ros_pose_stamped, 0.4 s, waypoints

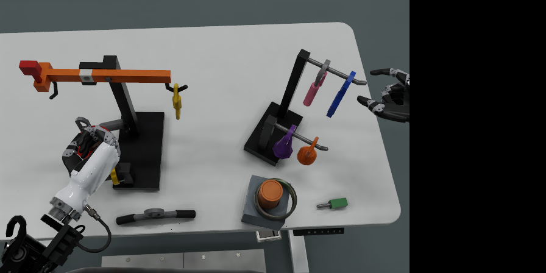R 471 -390 265, 57 79 21, 82 -58 -2, 61, tips -69 103 189, -73 183 203, -73 119 151, -92 124 140, -112 128 130. L 434 157 210, 86 30 -42, 33 -94 0, 24, tips 49 114 185, 52 176 195, 53 127 144, 74 131 135, 95 135 126. Camera 82 -48 894, 44 -3 -90, -7 -100 0
right_pose: {position: {x: 0.4715, y: -0.3896, z: 0.2647}, orientation: {x: -0.562, y: -0.281, z: -0.688, w: 0.363}}
right_gripper: {position: 0.0614}
right_thumb: {thumb_x: -0.0685, thumb_y: 0.1028, thumb_z: 0.1894}
right_index: {index_x: -0.0730, index_y: 0.1829, index_z: 0.2034}
right_middle: {middle_x: -0.0726, middle_y: 0.1190, middle_z: 0.1510}
right_ring: {ring_x: -0.0921, ring_y: 0.1238, ring_z: 0.1401}
right_little: {little_x: -0.1117, little_y: 0.1284, little_z: 0.1299}
left_pose: {position: {x: 0.4340, y: 0.1572, z: 0.2105}, orientation: {x: -0.829, y: -0.143, z: -0.533, w: 0.090}}
left_gripper: {position: 0.0244}
left_thumb: {thumb_x: 0.0492, thumb_y: 0.1144, thumb_z: 0.1848}
left_index: {index_x: 0.0523, index_y: 0.1757, index_z: 0.1951}
left_middle: {middle_x: 0.0531, middle_y: 0.1266, middle_z: 0.1435}
left_ring: {ring_x: 0.0740, ring_y: 0.1309, ring_z: 0.1348}
left_little: {little_x: 0.0945, little_y: 0.1345, little_z: 0.1263}

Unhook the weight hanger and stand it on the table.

right_pose: {position: {x: 0.4715, y: -0.3896, z: 0.2646}, orientation: {x: -0.562, y: -0.281, z: -0.689, w: 0.362}}
right_gripper: {position: 0.0665}
right_thumb: {thumb_x: -0.0685, thumb_y: 0.1032, thumb_z: 0.1893}
right_index: {index_x: -0.0732, index_y: 0.1823, index_z: 0.2035}
left_pose: {position: {x: 0.4004, y: 0.0239, z: 0.1922}, orientation: {x: -0.838, y: -0.052, z: -0.543, w: 0.027}}
left_gripper: {position: 0.0000}
left_ring: {ring_x: 0.0739, ring_y: 0.1309, ring_z: 0.1348}
